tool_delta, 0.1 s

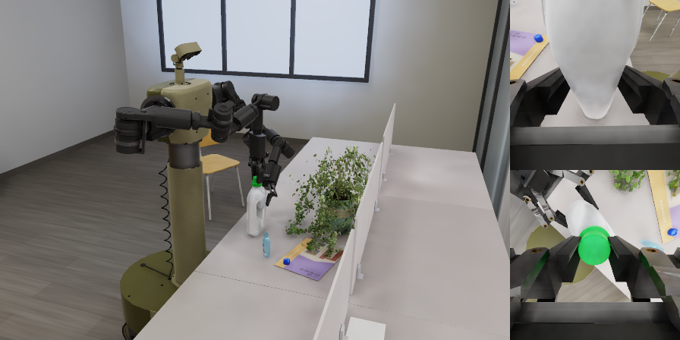R 9 699 1809, 0 100 0, 46 0 -89, 31. L 23 829 1848, -28 59 -76, -94 0 35, 53. Camera 958, 0 34 94, 100 0 0

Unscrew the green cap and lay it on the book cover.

R500500489500500486469 L500500500500500500461
